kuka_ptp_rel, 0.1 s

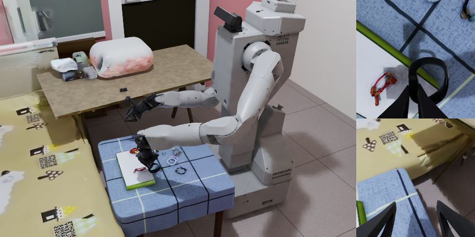R joints -6 -3 12 102 -36 -44 -55, 634 -210 164, 71 -34 -61, -43 -90 -1, 58. L joints 66 39 -91 -76 -9 -16 71, 609 159 81, -14 -12 -98, -60 80 -1, 12. Camera 948 1490 1322, -29 -77 -56, -94 35 0

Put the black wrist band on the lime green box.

R: GRIP(58.5)
L: PTP_REL {A1 -0.61, A2 -1.72, A3 1.66, A4 3.62, A5 -1.76, A6 -4.97, A7 0.42}
L: GRIP(0.0)
